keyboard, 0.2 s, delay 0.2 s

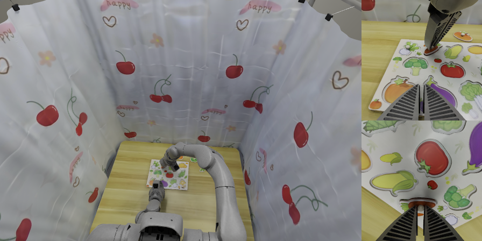R -126 1249 665, -27 92 28, -73 -1 -69, 12. L -150 1255 523, -2 65 76, 100 1 2, 7. Camera 1277, 0 74 67, 100 0 0

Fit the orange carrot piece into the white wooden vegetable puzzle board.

R> d1 s2 x12 L> x7
